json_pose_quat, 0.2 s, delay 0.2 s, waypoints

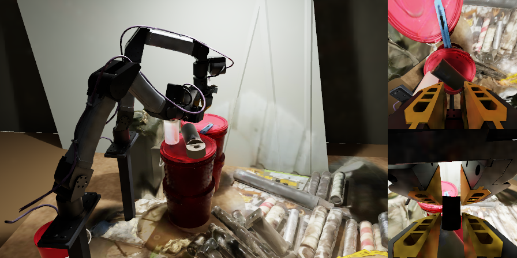R 301 299 133, 45 83 -33, 88 -47 0, 30. L 317 327 147, 2 2 -100, 88 -47 1, 30. Camera 385 -867 562, -7 92 -39, 100 8 0
{"right": {"position": [0.301, 0.299, 0.133], "rotation": [0.299, -0.700, -0.417, -0.496], "gripper": 0.030}, "left": {"position": [0.317, 0.327, 0.147], "rotation": [0.004, -0.856, -0.516, -0.013], "gripper": 0.030}}

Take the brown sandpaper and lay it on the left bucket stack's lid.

{"right": {"position": [0.283, 0.278, 0.143], "rotation": [0.294, -0.703, -0.420, -0.493], "gripper": 0.056}, "left": {"position": [0.313, 0.327, 0.147], "rotation": [0.007, -0.859, -0.513, -0.001], "gripper": 0.025}}
